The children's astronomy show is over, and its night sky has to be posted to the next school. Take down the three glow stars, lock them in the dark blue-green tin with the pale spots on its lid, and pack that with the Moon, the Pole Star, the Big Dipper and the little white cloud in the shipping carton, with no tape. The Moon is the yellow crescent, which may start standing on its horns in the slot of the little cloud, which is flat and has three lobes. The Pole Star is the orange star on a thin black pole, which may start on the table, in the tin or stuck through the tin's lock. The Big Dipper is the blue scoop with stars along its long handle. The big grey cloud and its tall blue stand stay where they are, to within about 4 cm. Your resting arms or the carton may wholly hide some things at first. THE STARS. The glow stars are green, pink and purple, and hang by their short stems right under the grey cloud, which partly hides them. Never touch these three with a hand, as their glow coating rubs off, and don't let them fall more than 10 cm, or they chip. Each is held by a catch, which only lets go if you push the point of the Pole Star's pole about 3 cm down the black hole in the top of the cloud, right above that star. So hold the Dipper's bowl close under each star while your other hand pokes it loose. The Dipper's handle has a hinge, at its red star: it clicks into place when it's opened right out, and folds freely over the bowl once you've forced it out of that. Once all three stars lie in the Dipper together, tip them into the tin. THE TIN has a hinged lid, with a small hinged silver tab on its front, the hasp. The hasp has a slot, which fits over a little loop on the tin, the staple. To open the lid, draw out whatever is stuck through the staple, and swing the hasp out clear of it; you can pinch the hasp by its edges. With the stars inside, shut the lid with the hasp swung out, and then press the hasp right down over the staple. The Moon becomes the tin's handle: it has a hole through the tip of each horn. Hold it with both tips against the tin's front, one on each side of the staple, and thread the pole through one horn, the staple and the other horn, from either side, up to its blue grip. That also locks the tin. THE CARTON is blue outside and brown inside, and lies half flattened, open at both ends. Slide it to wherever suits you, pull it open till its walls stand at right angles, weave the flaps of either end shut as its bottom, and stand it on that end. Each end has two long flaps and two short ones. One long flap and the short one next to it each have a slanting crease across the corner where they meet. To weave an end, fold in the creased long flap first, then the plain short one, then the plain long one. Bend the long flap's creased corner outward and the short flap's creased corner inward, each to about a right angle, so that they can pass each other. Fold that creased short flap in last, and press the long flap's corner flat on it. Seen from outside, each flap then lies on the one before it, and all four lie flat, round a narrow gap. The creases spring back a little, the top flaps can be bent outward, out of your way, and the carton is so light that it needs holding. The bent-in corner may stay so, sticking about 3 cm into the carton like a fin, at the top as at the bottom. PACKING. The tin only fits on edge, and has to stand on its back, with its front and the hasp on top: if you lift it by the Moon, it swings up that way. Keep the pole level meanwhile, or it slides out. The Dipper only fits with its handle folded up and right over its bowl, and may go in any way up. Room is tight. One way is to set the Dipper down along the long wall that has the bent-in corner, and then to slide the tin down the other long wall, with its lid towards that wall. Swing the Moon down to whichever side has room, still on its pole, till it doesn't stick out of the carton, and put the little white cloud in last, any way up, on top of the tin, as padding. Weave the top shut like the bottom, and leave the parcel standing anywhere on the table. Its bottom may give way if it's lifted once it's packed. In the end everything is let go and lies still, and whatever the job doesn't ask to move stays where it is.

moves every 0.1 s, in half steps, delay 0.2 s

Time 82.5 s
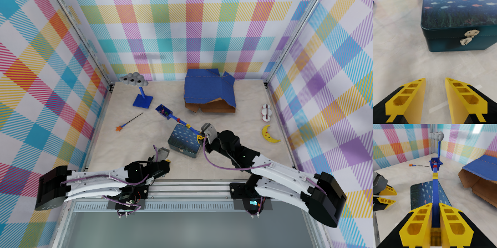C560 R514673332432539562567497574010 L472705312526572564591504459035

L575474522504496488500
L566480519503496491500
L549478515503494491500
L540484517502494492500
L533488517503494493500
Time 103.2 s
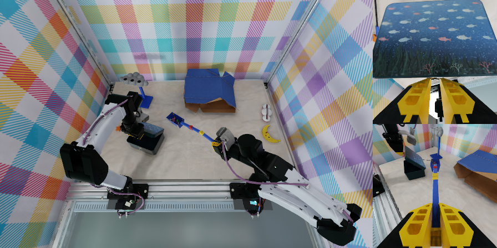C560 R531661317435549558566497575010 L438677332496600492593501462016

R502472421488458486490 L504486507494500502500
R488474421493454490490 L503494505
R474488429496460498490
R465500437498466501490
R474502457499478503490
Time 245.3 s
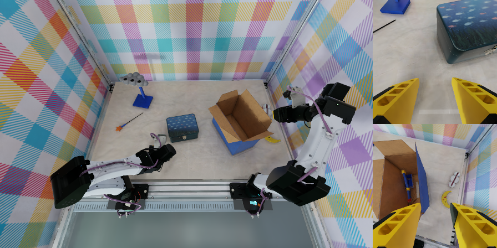C560 R603643345484577562596499527053 L466702329503570571600502494060

R564490517510506501500 L485490520501534490500
R552500520512502499500 L494486523502538489500
R547508524512500499500 L492486527502538489500
R554520524512502499500 L470486537505534489500
R548528521508502502500 L487482531507534488500
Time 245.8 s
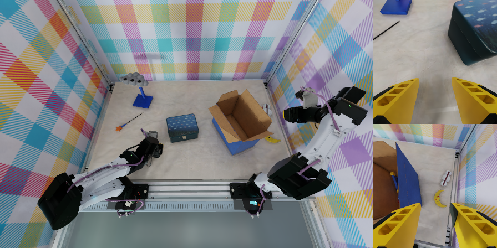C560 R616644346489574566598497519053 L453703334508572569599502487060

R533550521 L494480531509540489500
R524562522 L488476537511542488500
R523574523501496502500 L471476543513540487500
R520560523 L490476538514538488500
R516564523503494501500 L496470544517546489500
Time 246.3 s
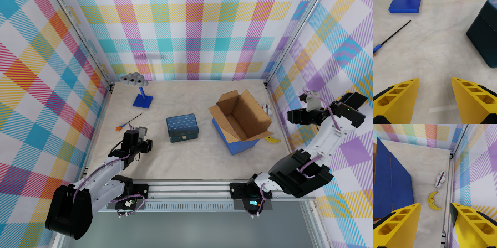C560 R623651348492572569598495517053 L438704340510574566599501483060

R508572523503494501500 L489458556521548488500
R503586522501492502500 L470452566524548489500
R500568522501494502500 L485446561527544489500
R501564523502492499500 L489448558528550491500
R499568527502492499500 L479454555528554491500
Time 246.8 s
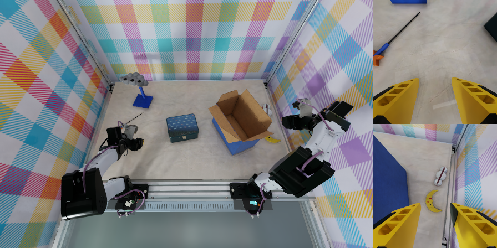C560 R624664349491573568598495518053 L425707344518577561597497475060

R493586526500490500500 L459460557522554490500
R496572522499492503500 L479464543520548491500
R493572519499494503500 L485464539521550488500
R491572516499494503500 L483468536520550487500
R485586513496494505500 L465472541517548486500
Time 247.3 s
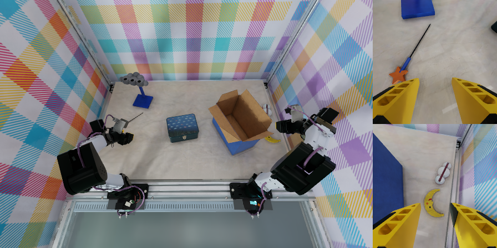C560 R624677352490573568598495520053 L413705353529574560591499458060

R485578510494494506500 L475470534517542486500
R487568509496496505500 L489470527517540486500
R488558508498496504500 L497470521516538484500
R486556504496498505500 L497472521515534483500
R488554503494498506500 L499474520514528481500
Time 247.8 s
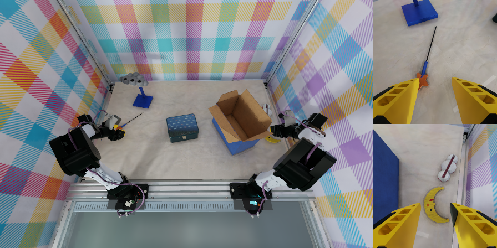C560 R622690352487574567597496523053 L401704359540573555580501440060

R488546503494498506500 L506472516514524481500
R489542502494498506500 L510472515514520481500
R488540501494498506500 L512472514512518482500
R486538500494498506500 L511472517511516481500
R484538498494500506500 L511474517511514481500
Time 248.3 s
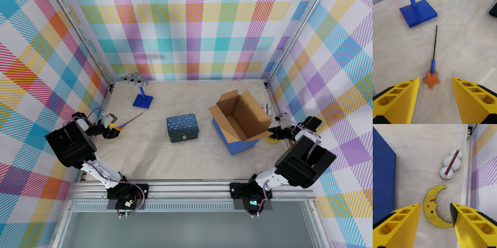C560 R621696352486574566597497523053 L396704361546572552574502432060

R484538498494500506500 L508474516513514479500
R487536499493500507500 L513474513513512479500
R490530499493500507500 L518474512513510479500
R493524500493500507500 L522472512511508481500
R492522498493500507500 L523472513511506481500
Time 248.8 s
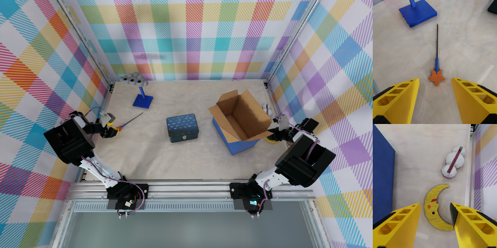C560 R620698352486574566597497524053 L393705362548572550570502429060

R490522499494500506500 L522472514511506481500
R492522498494500506500 L522474514511506481500
R492518498494500506500 L521476513511504481500
R493512497496502505500 L520480508510502483500
R496506498 L516484506508502487500
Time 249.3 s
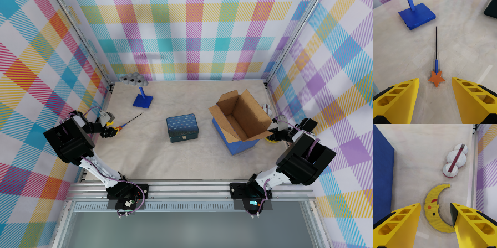C560 R620700352485575565597499525053 L394703363551570550569501428060

R496504498 L511488505506502491500
L507494503504500495500
L504498502
hold
hold
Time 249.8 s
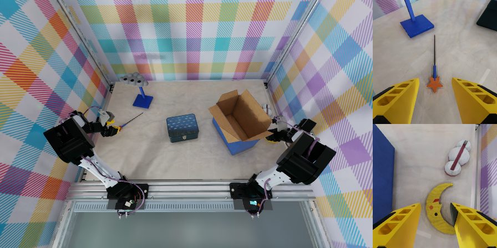C560 R619701352484575564597501524053 L396701364556565552568499427060

hold
R496504498501484497500 L495516503501500504500
R491510497503468493500 L493530507503502505500
R494524499504472495500 L494542506
R499522503505480497500 L495546503
R506512508508490497500 L497538499
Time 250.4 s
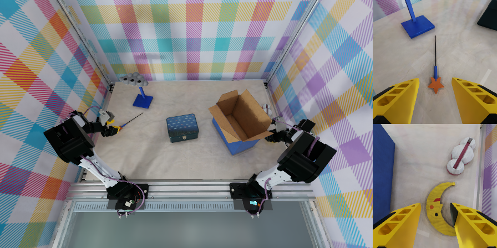C560 R618705351480576561595500531053 L395703365556565552568500427060

R507508510509494499500 L499530498
R504510507509494499500 L499526498
R499514503506494501500 L501526497
R497512499507496503500 L501524497
R497510499505496504500 L502524496498502501500
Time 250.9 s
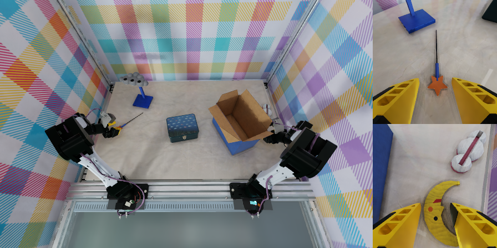C560 R618709352480577561594498533053 L395707365556565552568501427060

R496510498505496504500 L501524494
R496510498503496505500 L503526493
R496506498503496505500 L501520494
R497502499505496504500 L502516496
R496502498505496504500 L502514496
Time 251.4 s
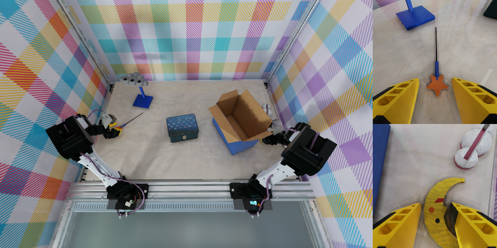C560 R618712352479577561594499534053 L395710365556565552568500427060

R496502498502496503500 L501514494
R498502497 L503514493
R498502497 L503514493
R498502497 L501512494
R498502497 L499508498
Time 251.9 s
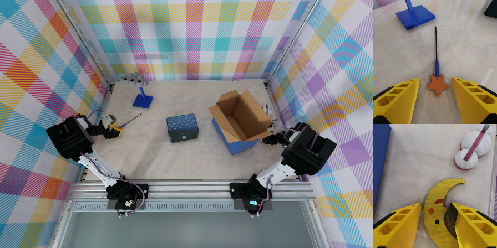C560 R618712352478576562594499534053 L396710365556565552568500426060

R498502497
R498500497
hold
hold
R499500498498500501460 L499502498497498499460
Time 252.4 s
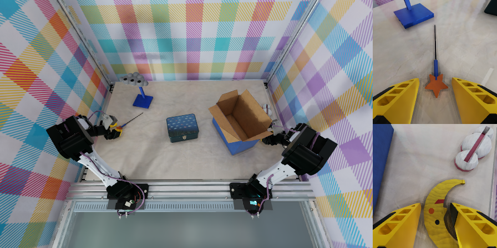C560 R618712352477575562594499535053 L396711365556565552567501426060

R499500498498500501460 L499502498497498499460
R503500501500502500462 L499500498497500499460
R503500501500502500462 L499502498497500499462
R503500501500502500462 L499502498497500499462
L499500498497498499462
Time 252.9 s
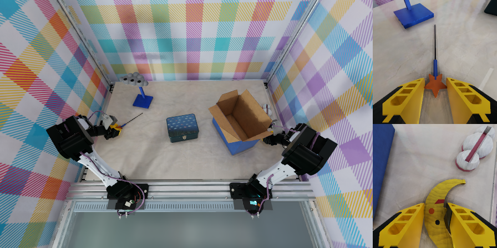C560 R617712352476575562593500536039 L396711364556565552567501426039

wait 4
R495472489498502504490 L502494496
R490446478494504509490 L504486495496500498490
R483420468492506513490 L506478491
R484420477497506509490 L506478491
R491406487502504503490 L506470494
R493404490505506504490 L504462495
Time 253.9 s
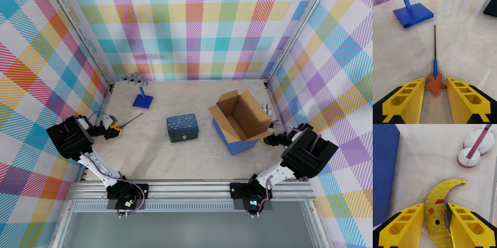C560 R616707348474576559594506534039 L396711364557565551568499426039

R498390489507506503490 L504456495
R498404494508506502490 L502454499502502503490
R494400494508504502490 L498448504505502504490
R489400491508504504490 L497440507509502506490
R491386489509504503490 L497436509510504508490
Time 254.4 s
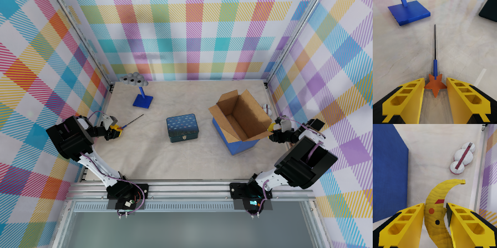C560 R617693346476576560595506530039 L397711362558566548567493426039

R491398494511504502490 L495438511512504507490
R488398493511504502490 L498442508512504507490
R484398491511504505490 L505448504512506507490
R486384490512504504490 L507446500513508508490
R486396493514502503490 L506450501513508508490
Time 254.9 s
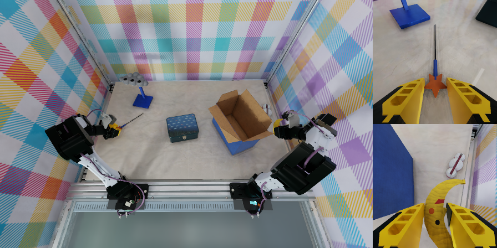C560 R618679344478576561596506527039 L397707361559566547567493426039

R482394491514502503490 L511454498512510507490
R479396487512502504490 L514460496512510507490
R481382486512504504490 L518460491512512507490
R481398489514502503490 L516460494513510506490
R472400487514500503490 L519464489511510505490
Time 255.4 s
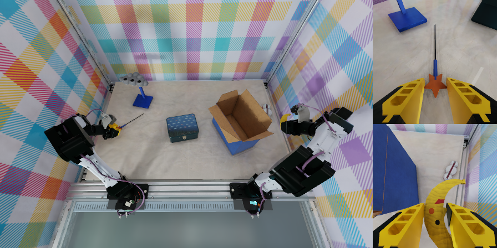C560 R620662343481574564597505523039 L398705360559566546565495424039

R464400486512498504490 L523468484509510503490
R464384486514498500490 L527468479508510502490
R466402489514498500490 L523468484508510502490
R442428486513490501490 L523468484508510502490
R416448482511484502490 L525468483508512502490
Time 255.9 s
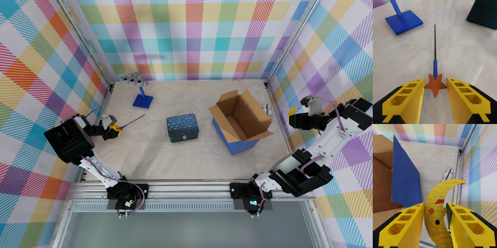C560 R619645342483572567597502522039 L400703358560566545562496422039

R401444482513478498490 L528468481508512502490
R387446482515474497490 L530470480508512502490
R382454483513472498490 L530472477508512502490
R383466484512472499490 L533474478508512502490
R384476482509474503490 L533474478508512502490
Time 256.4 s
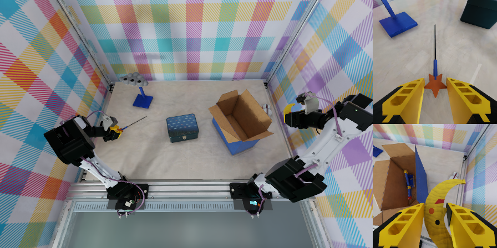C560 R607641339477572566595502530039 L402703355562566543560496420039

R387484479508476504490 L533474478508514502490
R392484479507478503490 L533474480508514502490
R421486483507486503490 L528474484508512502490
R428488483506486501490 L528476484508510502490
R427492484504484499490 L529476483508510502490
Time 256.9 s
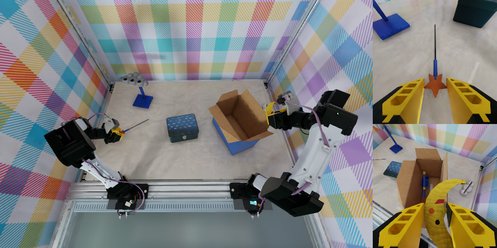C560 R586637336465570563588502547039 L406702351564566540556496417039

R411490483506478498490 L532476479508512502490
R429488485508484497490 L528476484508512502490
R436484487512488497490 L528476484506512501490
R431484491512488497490 L528476481506512501490
R418484490512484497490 L533478478506512501490
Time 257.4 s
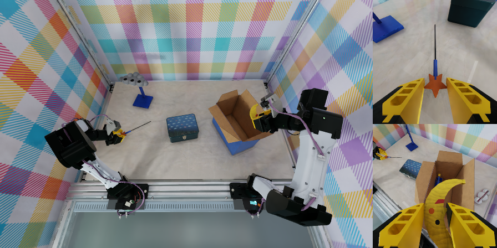C560 R570637332455570555580504560039 L409702349565565538552497415039

R440482497513490498490 L530478480506510501490
R444482499514492500490 L530478480506510501490
R438482501514490500490 L528478481507512500490
R420482496516482499490 L530478477507512500490
R440478500517488500490 L528478481506512501490
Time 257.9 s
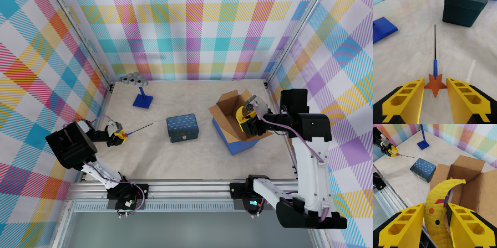C560 R554637329448572546570505571039 L412702346567565535549497413039

R442484503520488501490 L530478480506512501490
R436492505521484503490 L530478477506512501490
R422494502521476503490 L533480473504512499490
R417498503524470503490 L536480471504514499490
R416500508526468502490 L538480470504514499490
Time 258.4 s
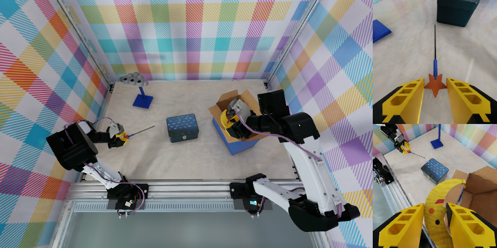C560 R541639326442572538558503582039 L414702343568565533546497411039

R433502511524474503490 L534480472504512499490
R431504512527470504490 L534480472504512499490
R425504510529464504490 L536482471506514501490
R433500509529468504490 L533482473504514499490
R428502507529464504490 L534482472504514499490
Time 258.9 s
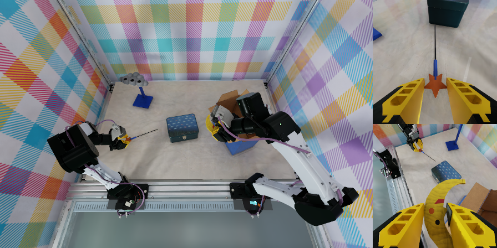C560 R527643323437572528540500592039 L418702339570565529541497409039

R423504504531460506490 L533482470504514499490
R431498505529464507490 L533482473504512499490
R426504501528460505490 L533482470504512499490
R420504499527456508490 L535482469504514499490
R426498494526460509490 L532484472503512498490
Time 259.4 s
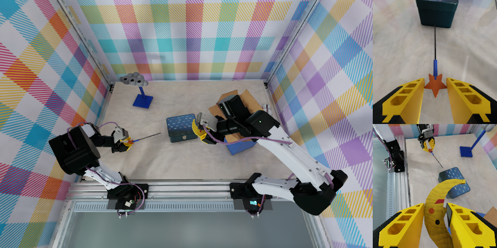C560 R515650323434573517517492598039 L422702335572565525536498407039

R422504495525458512490 L533482470503512498490
R419506494526456514490 L533484470503512498490
R422506492524458515490 L533482470504512499490
R427524496524462518490 L532482472504512499490
R433534501526468521490 L532484472503512498490
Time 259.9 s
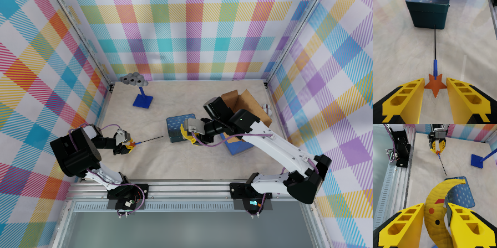C560 R503657322434575507494485599039 L426702332573565522531498405039

R435542503526470524490 L533484470502512499490
R446548505523476523490 L533486470502512499490
R458548506520482523490 L532484472503512498490
R468550507518488524490 L530484470503512498490
R470526506516490523490 L527486475503510498490
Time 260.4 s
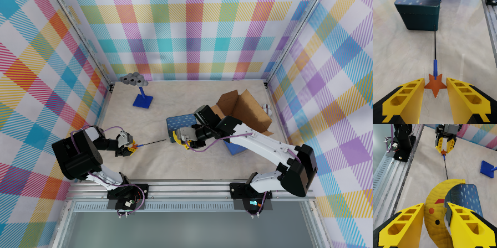C560 R497673322433574503482480596039 L430702328574565519526498403039

R471528507514490522490 L526486478502508499490
R472532509514490522490 L525486483502506499490
R477550506513490520490 L525488483502506499490
R481540503511492517490 L522488486
R483536507511492517490 L522490493
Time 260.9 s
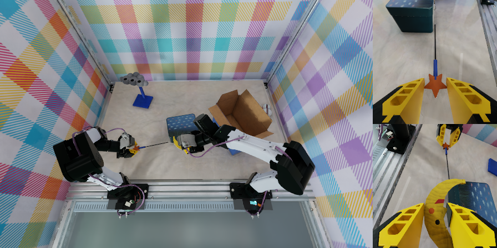C560 R497685322431573503481479596039 L432702326574565516523498403039

R483530511512492518490 L519490499
R488536511510492515490 L518490502
R490530507509492513490 L515490504
R491514511509492513490 L516492506506500498490
R490504514507492514490 L517492508506500498490
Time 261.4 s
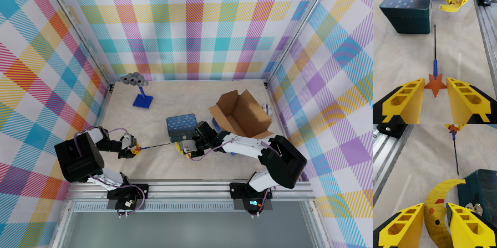C560 R499701321433574501480481596039 L434702325575565514521496402039

R491500516507492514490 L518492509508500497490
R491498508506492513490 L517490508508498497490
R489494505506492513490 L516488506508498497490
R489494505506492513490 L516486506508500497490
R493498507505494511490 L516486506508500497490
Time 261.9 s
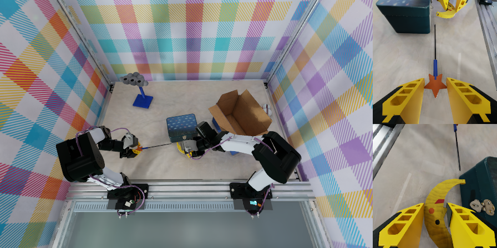C560 R500704324433574501480481596039 L436703326574566513521495402039

R494500509505494511490 L518486505509502496490
R493498507505494511490 L518486505509500496490
R491494504506494513490 L516486506509500496490
R488490501508494512490 L513484506509500496490
R486486500508494512490 L512484507509500496490
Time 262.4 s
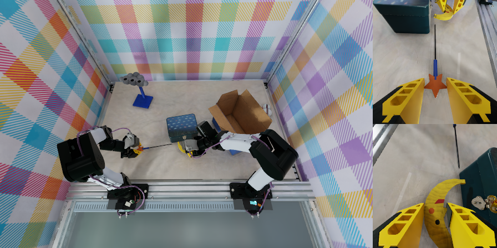C560 R501707325434575500481482596039 L437704326574566512520495402039

R486486500508494512490 L512482504509500496490
R486486500508494512490 L512482504509500496490
R487486499508494512490 L511484505508500494490
R489486498505494511490 L508490504504500495490
R490488499503494508490 L506496501
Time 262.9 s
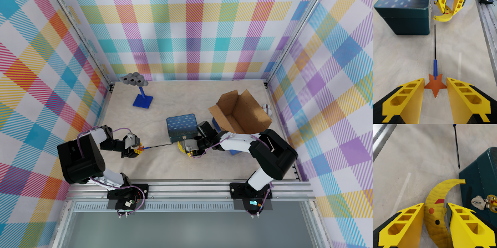C560 R501707326433574501481481596039 L438702326574566514520498402039

R493488500503496505490 L503498501
R496492501
R497494502
R498494501
R498494501
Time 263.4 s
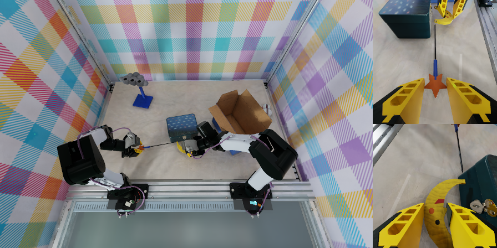C560 R500706326430571500479479595039 L438701327575564515520499402039

R498494501
R499496503
R499496503
R499496503
R498496501
R499496503
R499496503
R499496503
R498496501
R501496504 L503500505500500500490
R500494507499502498490 L507500510502498499490
R499492510 L509498513
R498492511499502496490 L509498518503498498490
R497492514 L508498519
R498494516 L508498519505500497490
R502500513 L504498517
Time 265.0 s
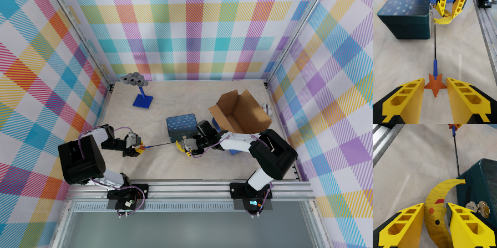C560 R499704327430571501479478595039 L440701327576564514520498402039

R506508508498502494490 L503498515
R509514503498502494490 L498498516
R508514502497502495490 L498496516
R508514502497502495490 L498496516
R508514502497502495490 L498496516
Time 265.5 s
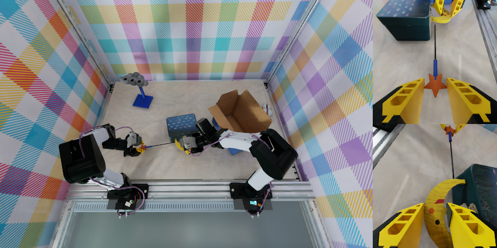C560 R498702328429571501479477595039 L441702328577563513519498402039

R508514502497502495490 L497498514
R506512501 L498498511
R504512499 L500498507
R503510501
R503508501
R501506502
